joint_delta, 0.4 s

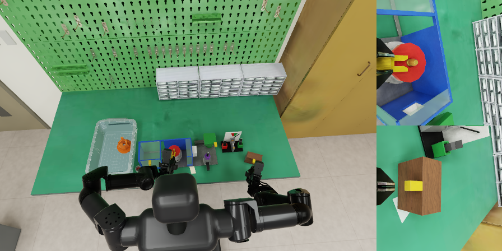R joints -16 -81 82 -105 -89 -32 -38, 367 -488 73, 74 -29 -61, -36 -93 0, 0. L joints -59 43 -101 -120 90 1 66, 440 33 174, 76 -19 -62, -25 -97 0, 16. Camera -109 -39 1425, 53 -3 -85, -8 -100 -1

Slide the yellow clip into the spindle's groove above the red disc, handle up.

L509495496517489491492484
